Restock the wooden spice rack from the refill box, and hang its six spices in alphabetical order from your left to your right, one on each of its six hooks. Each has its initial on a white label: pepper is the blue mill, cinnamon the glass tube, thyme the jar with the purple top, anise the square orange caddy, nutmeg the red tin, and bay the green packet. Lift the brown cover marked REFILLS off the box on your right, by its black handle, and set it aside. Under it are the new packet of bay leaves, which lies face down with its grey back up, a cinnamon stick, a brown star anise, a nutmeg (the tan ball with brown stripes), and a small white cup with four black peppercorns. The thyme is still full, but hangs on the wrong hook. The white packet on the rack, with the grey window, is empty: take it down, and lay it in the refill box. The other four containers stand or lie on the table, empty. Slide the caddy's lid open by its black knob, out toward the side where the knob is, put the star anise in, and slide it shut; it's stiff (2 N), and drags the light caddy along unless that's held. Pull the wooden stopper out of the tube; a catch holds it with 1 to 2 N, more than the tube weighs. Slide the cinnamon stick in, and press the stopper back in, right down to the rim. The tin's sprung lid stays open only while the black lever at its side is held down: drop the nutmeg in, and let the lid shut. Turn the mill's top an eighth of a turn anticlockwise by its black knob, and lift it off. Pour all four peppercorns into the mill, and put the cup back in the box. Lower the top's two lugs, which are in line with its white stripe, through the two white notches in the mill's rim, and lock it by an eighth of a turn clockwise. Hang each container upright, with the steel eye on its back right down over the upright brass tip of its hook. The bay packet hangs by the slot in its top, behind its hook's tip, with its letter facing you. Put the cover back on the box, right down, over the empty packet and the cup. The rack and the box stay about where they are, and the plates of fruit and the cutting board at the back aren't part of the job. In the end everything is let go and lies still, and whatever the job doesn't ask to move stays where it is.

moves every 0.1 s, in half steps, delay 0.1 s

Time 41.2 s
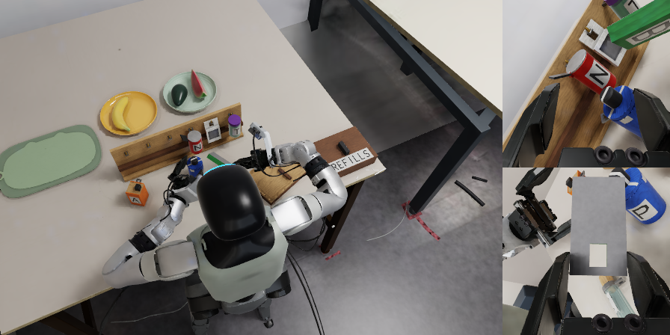C557 R480746406404525492515577563046e550733377 L457743407526508596554581478061e417738327

R439482497463480537490 L508506471541508549500
R441482498466480536490 L505506472541508549500
R454488496474484526490 L504508474539508548500
R467494497482488517490 L503508477538508550500
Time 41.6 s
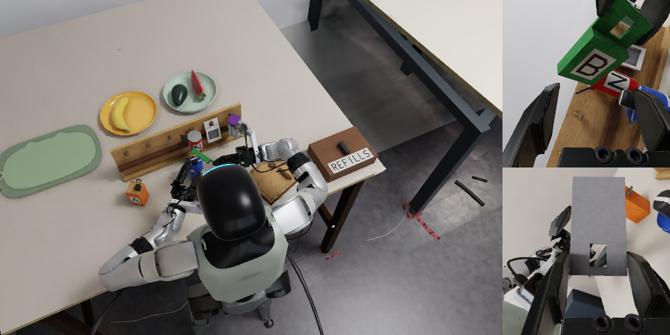C557 R469742406402498478488588545046e539737384 L458742403530490595528596501061e416737325

R484496498493492508490 L499510482538506550500
R491498496497494503490 L496508488540506551500e501504496
R493500495 L494508493537506547500
R493498495 L493508495533506541500
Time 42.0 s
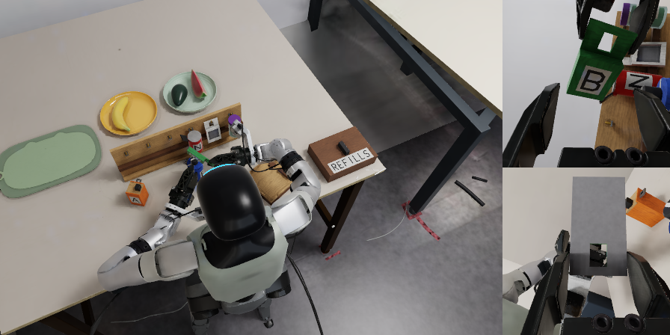C557 R467741406403492475482590540046e535737385 L458741401539477589500597525061e416736325

R493498495 L494508498523504529500
R493496495 L496508499512502518500
R495498496 L497510497503500508500
L497510497
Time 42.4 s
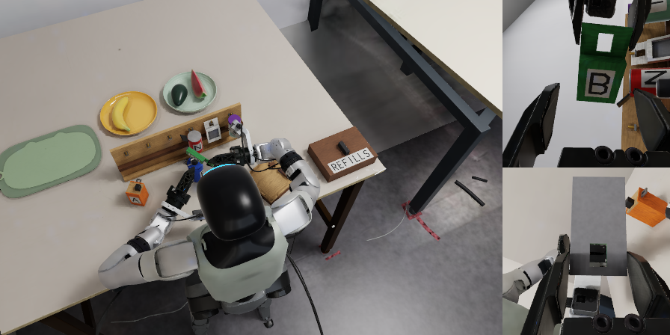C557 R466741406404492474481590540046e535737386 L457741401546471584485591539061e416736326

L497510497
L497510497
L497512497
L496510499
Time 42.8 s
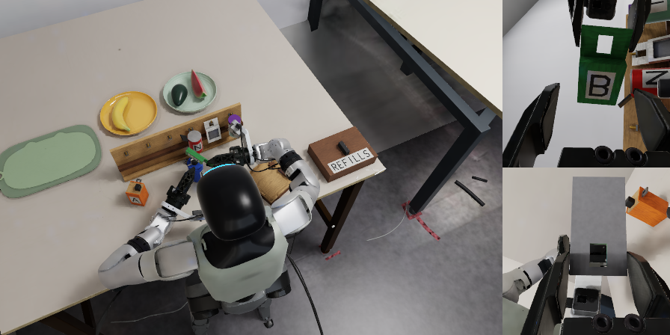C557 R466741406404492474481590540046e535737386 L457741401546471584485590540061e416736326

L496508499
L498504499
hold
hold
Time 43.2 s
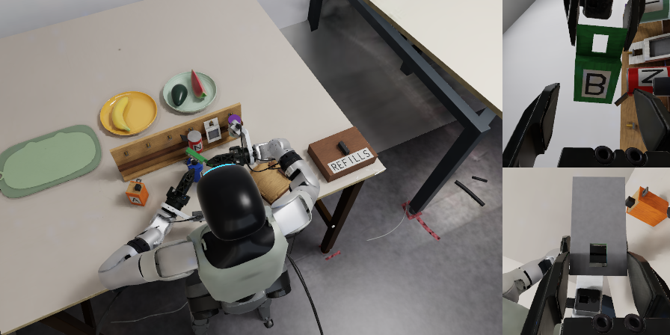C557 R466741405404492474481590540046e535737386 L457742401546472584484591539061e416737326

hold
L513494522
L522486546500498500500
L527480556
L523484550
L511492530
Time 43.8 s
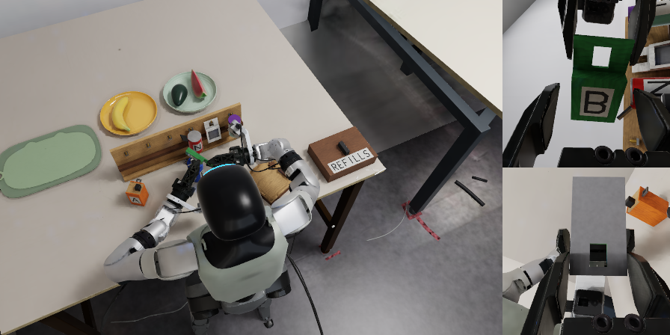C557 R466741405404492474481590540046e535737386 L461740408546472584484591539061e418738331

L505494515
L500496504502498501460
L501492503502498501460
L500492504502498501460
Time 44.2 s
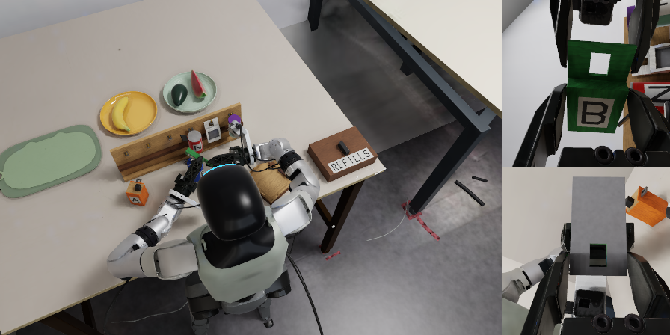C557 R466741406404492474482590540046e535737386 L462740410545472585484591539047e419739333

L500494504500498500460
L500496504500500500460
L501494503503500499460
L501496503
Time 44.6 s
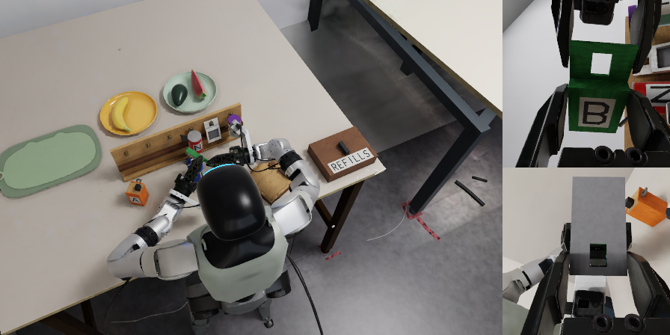C557 R466741406404492474482590540046e535737386 L462740410545472585483591539045e419739334

hold
hold
hold
R499500497498500499515
